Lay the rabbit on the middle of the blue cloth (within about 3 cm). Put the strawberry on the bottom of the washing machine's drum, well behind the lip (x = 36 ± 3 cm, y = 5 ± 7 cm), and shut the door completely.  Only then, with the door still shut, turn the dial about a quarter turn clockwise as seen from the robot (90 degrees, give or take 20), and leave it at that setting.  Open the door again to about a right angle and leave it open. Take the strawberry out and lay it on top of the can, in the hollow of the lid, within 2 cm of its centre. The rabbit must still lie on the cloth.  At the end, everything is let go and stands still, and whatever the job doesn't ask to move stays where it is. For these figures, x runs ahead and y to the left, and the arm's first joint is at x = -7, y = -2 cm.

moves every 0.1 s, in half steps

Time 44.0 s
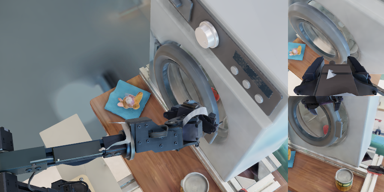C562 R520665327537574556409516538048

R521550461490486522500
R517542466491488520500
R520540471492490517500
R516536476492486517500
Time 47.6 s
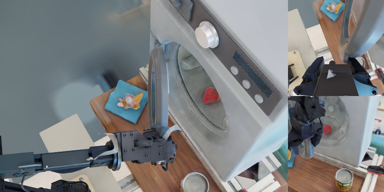C562 R495680313495595530402502478048

R419498505491476501500
R421500513492476498500
R420498519492474498500
R422498522494472499500
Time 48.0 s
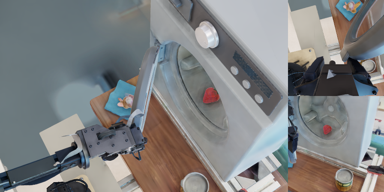C562 R480680315492597522405499468048

R424500530497476499500
R426500536499482498500
R429500537498484497500
R433500541501490497500
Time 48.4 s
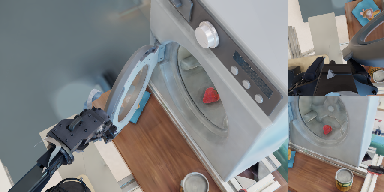C562 R465681320488598516407495463048

R437498546502496496500
R443498544502498496500
R445498548502498496500
R447500551502500499500
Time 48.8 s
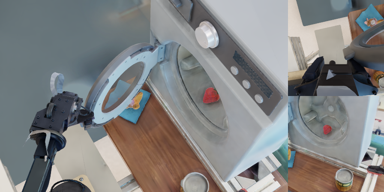C562 R454681328490598517406497466048

R452500548502500499500
R472500531
R479500527
R482502528499502498500
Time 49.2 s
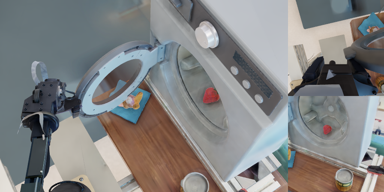C562 R448681335491598518406497467048

R482502528
R486502523499502498500
R490502518
R492502514
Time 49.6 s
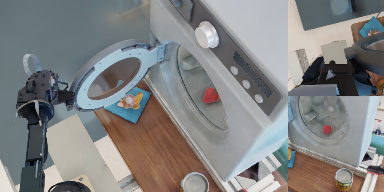C562 R445681339492598517405498468048

R494502513
R494500513501502497500
R494502513
R492500514
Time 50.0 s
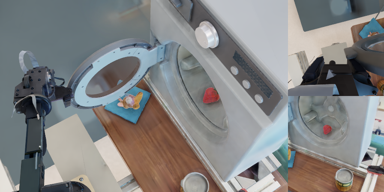C562 R443681341493598518405498469048

R496500509
R500502504
hold
hold
R515496474
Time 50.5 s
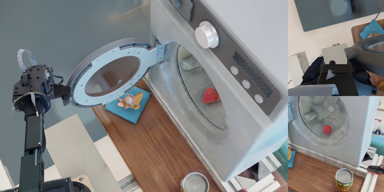C562 R442681342493598518405498469048

R529490447
R548488447504514500500
R561496458504526500500
R579504475507542500500
